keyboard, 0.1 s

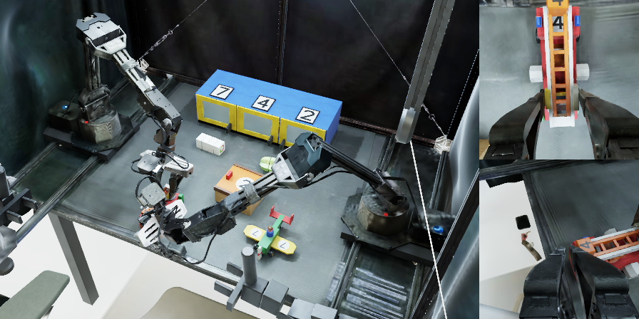R -259 1001 848, -68 45 58, 64 0 77, 4. L -212 1014 954, -16 93 -32, -90 -1 43, 36. Camera 1076, 0 68 73, 100 0 0

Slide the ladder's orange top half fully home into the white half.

R> w3 x1 L> z15
